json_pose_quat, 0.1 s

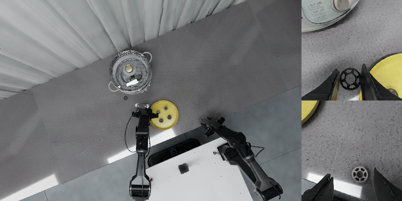R 242 -221 67, 52 29 -80, 31 -94 -14, 44. L 455 71 87, 51 -26 -82, -44 -90 1, 23. Camera 416 59 1185, 6 -3 -100, -39 -92 0
{"right": {"position": [0.242, -0.221, 0.067], "rotation": [0.114, -0.941, -0.132, -0.291], "gripper": 0.044}, "left": {"position": [0.455, 0.071, 0.087], "rotation": [0.074, 0.929, -0.213, 0.293], "gripper": 0.023}}

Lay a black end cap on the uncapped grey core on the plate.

{"right": {"position": [0.242, -0.223, 0.051], "rotation": [0.117, -0.947, -0.122, -0.275]}, "left": {"position": [0.405, 0.013, 0.078], "rotation": [0.092, 0.910, -0.284, 0.287], "gripper": 0.000}}
